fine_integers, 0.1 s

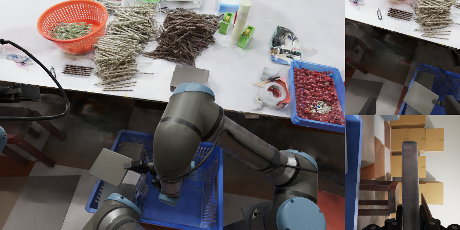R 365 203 -153, 22 97 -8, 2 7 100, 22. L 377 365 423, 50 1 -87, 0 -100 -2, 88. Camera 11 48 844, 52 -10 -85, -18 -98 0
36488,20256,-15317,2512,21865,20295,2213,37735,36516,42262,-30195,29,-8078,8759

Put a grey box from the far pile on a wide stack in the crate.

31530,20396,-21947,689,23026,21191,9,37735,36518,42264,-30195,29,-8078,8760
